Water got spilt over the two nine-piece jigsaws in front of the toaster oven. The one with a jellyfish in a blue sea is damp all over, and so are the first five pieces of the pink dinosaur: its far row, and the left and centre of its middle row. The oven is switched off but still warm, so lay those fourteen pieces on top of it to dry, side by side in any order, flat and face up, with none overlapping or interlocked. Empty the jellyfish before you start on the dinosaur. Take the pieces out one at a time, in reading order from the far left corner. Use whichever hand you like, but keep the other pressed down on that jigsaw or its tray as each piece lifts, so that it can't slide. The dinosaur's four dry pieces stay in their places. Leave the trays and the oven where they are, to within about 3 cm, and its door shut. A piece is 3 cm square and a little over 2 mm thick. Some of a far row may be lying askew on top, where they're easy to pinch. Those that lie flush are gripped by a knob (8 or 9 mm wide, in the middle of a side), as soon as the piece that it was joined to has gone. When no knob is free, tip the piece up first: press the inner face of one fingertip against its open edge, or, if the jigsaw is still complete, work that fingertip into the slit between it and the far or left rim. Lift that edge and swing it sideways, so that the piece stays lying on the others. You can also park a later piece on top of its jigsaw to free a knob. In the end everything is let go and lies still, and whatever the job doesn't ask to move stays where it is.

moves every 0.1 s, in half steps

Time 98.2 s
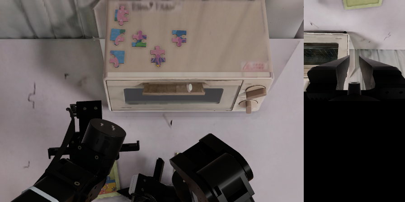C566 R485771317408535520478500402000 L474734338495575565400499493019

L449542474498498498500
L469526487
L473524487
L463532480502500496500
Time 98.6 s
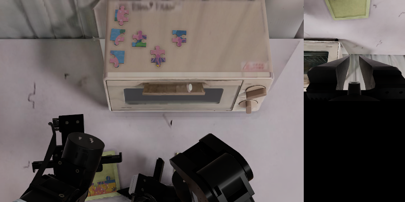C566 R485771317408535520478500402000 L465741334493576564400499491019

L451540474
L473524487
L474522489502502498500
L465532482500500498500
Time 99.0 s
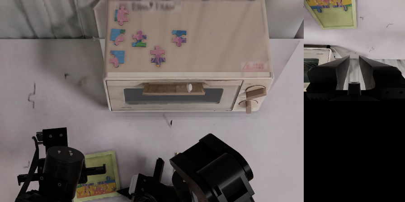C566 R485771317408535520478500402000 L457747330492576564401499488019

L451544474498498498500
L473526487
L506532492502500498500
L529550489502498498500
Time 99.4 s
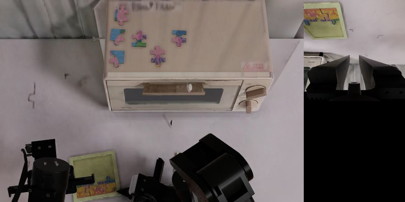C566 R485771317408535520478500402000 L453755326491578562401499487019

L523550485
L532534495504494496500
L544524504506494496500
L546524502
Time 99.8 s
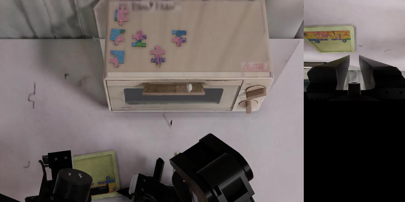C566 R485771317408535520478500402000 L459764323490578562401499485019

L532514503
L520516505502496498500
L512520503
L508520502
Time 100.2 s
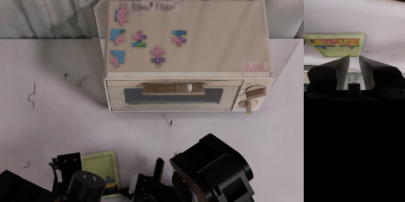C566 R485771317408535520478500402000 L462768323489578562401499483019

L508514502
L506510504
L504512502
L502514502
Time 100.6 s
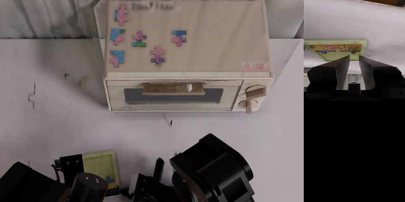C566 R485771317408535520478500402000 L463770323489578562401499483019

L502514502
L502508502
hold
hold
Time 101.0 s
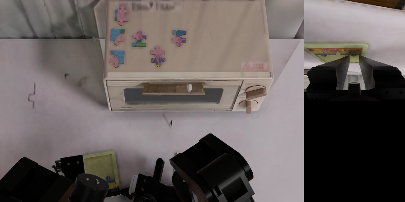C566 R485771317408535520478500402000 L463772324489577562401500483019

hold
L502500500500500500480
L500500500500500500480
L500500500498500500492
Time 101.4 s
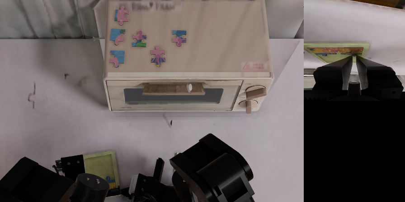C566 R485771317408534520478500402000 L464772324489577562401500483007

L498498500498500500493
L500492500500500500493
L500488500
L498488498
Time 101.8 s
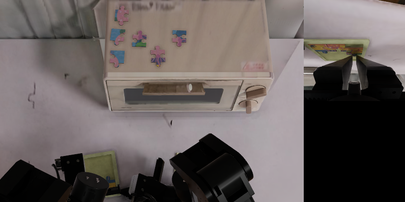C566 R485771317408534520478500402000 L464770324489577563401500483007

L498490496
L498494496
hold
hold
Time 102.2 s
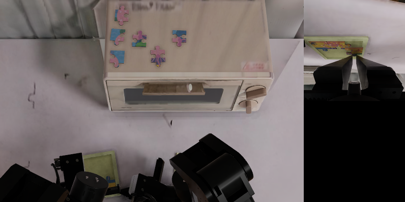C566 R485771317408535520478500402000 L463769324489577563401500483007

hold
hold
L500476500
L500452500
L480422501
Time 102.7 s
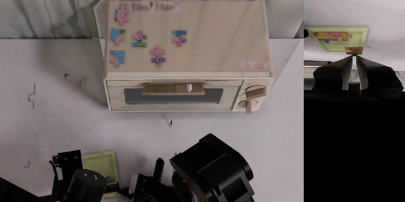C566 R485771317408535520478500402000 L463762324490577563402501483007

L456406500496504502493
L479398513496508502493
L517402523494512502493
L558416537494512502493
